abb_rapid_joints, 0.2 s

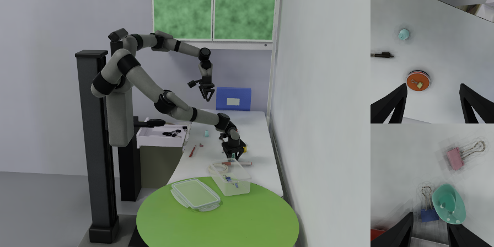R joints -47 9 -53 -51 -29 -1 -65, 545 -40 7, 0 19 -98, 90 44 9, 38. L joints -74 67 -72 -77 -38 -65 -46, 395 370 196, 1 0 -100, -33 94 0, 60. Camera 472 -1758 815, -9 94 -34, 100 9 0
T_ROB_R: MoveAbsJ [-47.3,9.2,-53.0,-51.4,-28.7,-1.4,-65.1], vmax, fine, tool0;
T_ROB_R: g_MoveTo 38.0;
T_ROB_L: MoveAbsJ [-74.0,67.0,-72.4,-76.5,-38.3,-64.6,-46.2], vmax, fine, tool0;
T_ROB_L: g_MoveTo 59.6;

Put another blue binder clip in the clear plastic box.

T_ROB_R: MoveAbsJ [-47.2,9.3,-53.0,-51.5,-28.5,-1.0,-65.0], vmax, fine, tool0;
T_ROB_R: g_MoveTo 0.0;
T_ROB_L: g_MoveTo 60.3;
